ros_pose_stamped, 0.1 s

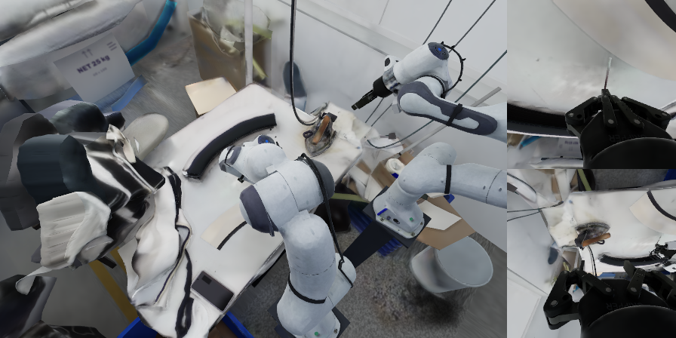R 347 -360 377, 46 1 -89, -2 100 0, 88. L 548 107 68, 30 9 -95, -26 96 1, 2. Camera 17 525 1139, 42 -38 -83, -67 -74 0
right_pose: {position: {x: 0.3474, y: -0.3596, z: 0.3768}, orientation: {x: -0.008, y: 0.972, z: 0.001, w: 0.236}}
right_gripper: {position: 0.0884}
left_pose: {position: {x: 0.5479, y: 0.1071, z: 0.0679}, orientation: {x: -0.130, y: 0.979, z: 0.025, w: 0.155}}
left_gripper: {position: 0.0024}

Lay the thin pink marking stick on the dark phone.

left_pose: {position: {x: 0.5159, y: 0.1476, z: 0.0798}, orientation: {x: -0.097, y: 0.981, z: 0.019, w: 0.168}}
left_gripper: {position: 0.0000}
